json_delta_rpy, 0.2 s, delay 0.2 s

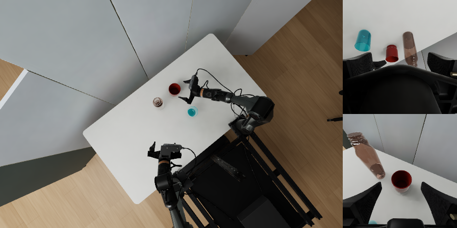R 427 -136 148, 71 45 -54, 52 -85 -1, 99. L 246 161 302, 45 -35 -83, 70 71 8, 99. Camera 294 74 1164, 6 -5 -100, -65 -76 0

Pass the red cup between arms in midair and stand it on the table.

{"done": true}
